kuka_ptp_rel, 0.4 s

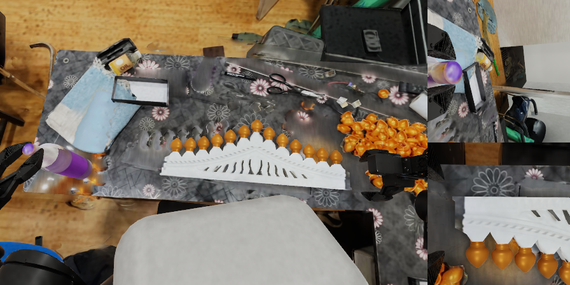R joints 14 -43 -15 -99 32 -6 90, 302 -437 71, -1 20 -98, 100 3 0, 92. L joints 24 2 68 -121 5 24 -83, 261 490 242, 87 -32 -37, -35 -94 0, 33. Camera 159 12 903, 24 2 -97, 10 -99 0

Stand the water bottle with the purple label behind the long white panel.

L: PTP_REL {A1 -1.96, A2 3.04, A3 4.81, A4 -8.61, A5 0.13, A6 12.81, A7 -3.94}
L: GRIP(0.0)
